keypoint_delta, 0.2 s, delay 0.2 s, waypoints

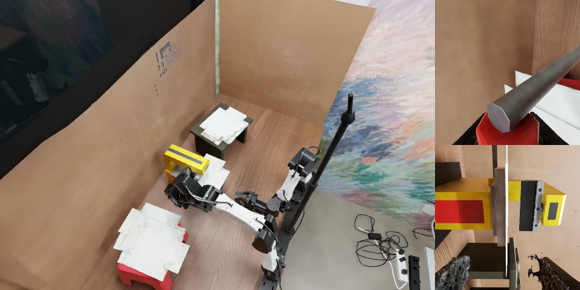R 99 1186 602, -89 0 45, 0 -100 0, 54. L -198 1033 531, -68 64 34, 58 76 -28, 29. Camera 1367, 0 79 61, 100 0 0

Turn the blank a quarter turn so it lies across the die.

R501500502499496497499505498 L541511480495495501501501499
